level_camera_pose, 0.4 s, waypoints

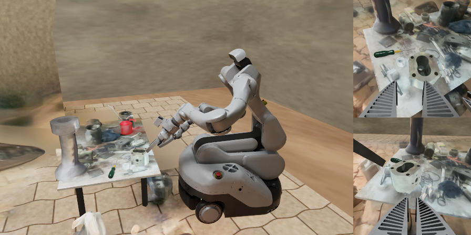R -112 781 1600, -76 54 -35, -42 -1 91, 17. L -165 727 1450, -65 75 14, 22 0 98, 59. Base. Camera 863, 0 34 94, 100 0 0
R472695650424554465458499591017 L459682612435575514522500598059 B500500500

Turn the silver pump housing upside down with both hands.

R469699646426556463455500589018 L450684616432572512518500598060
